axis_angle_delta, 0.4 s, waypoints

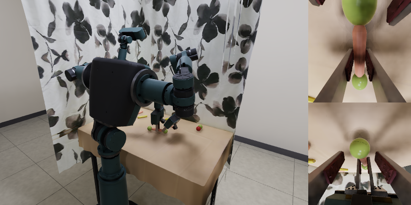R 350 -48 46, -7 58 -81, -99 -12 0, 49. L 331 8 31, 0 -1 -100, -95 -33 0, 17. Camera -573 -728 656, 72 61 -34, 65 -76 0

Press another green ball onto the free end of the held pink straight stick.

right position: 0.1 -1.0 1.9; rotation: -0.94 0.11 -0.34 0.3; gripper: 5.0
left position: 0.0 -0.1 -0.4; rotation: -0.43 0.78 0.46 0.1; gripper: 3.0
